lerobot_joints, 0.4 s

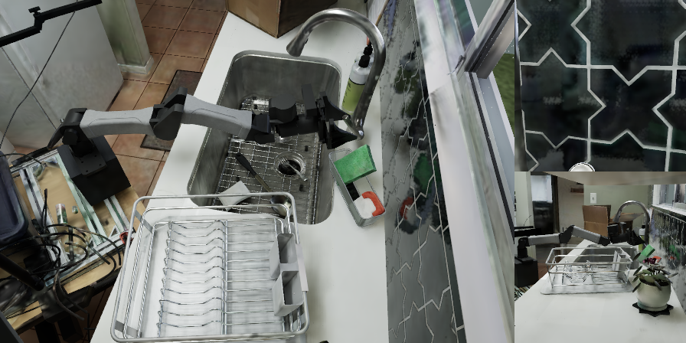R joints -37 175 156 28 -6 1, 637 -453 367, 85 -51 16, -52 -86 0, 74. Camera 36 -862 1093, 34 48 -81, 82 -57 0
{"j1.pos": -36.7, "j2.pos": 174.5, "j3.pos": 155.6, "j4.pos": 28.1, "j5.pos": -5.6, "j6.pos": 0.9, "grip.pos": 100}

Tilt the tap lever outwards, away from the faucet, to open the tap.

{"j1.pos": -36.8, "j2.pos": 174.5, "j3.pos": 155.9, "j4.pos": 28.0, "j5.pos": -5.5, "j6.pos": 0.9, "grip.pos": 97}
